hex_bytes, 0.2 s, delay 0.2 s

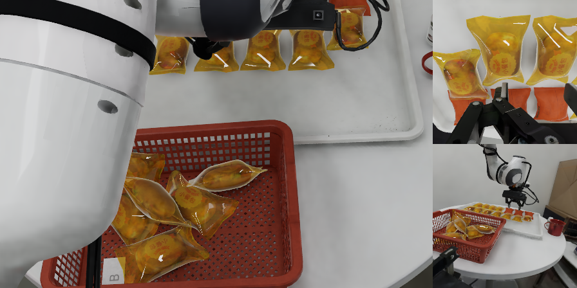R 27 763 908, 0 92 39, -100 -4 9, 69. Camera 855, -9 76 64, 99 12 0

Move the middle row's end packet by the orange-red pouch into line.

7EF6ED7EF7E378E81D38D
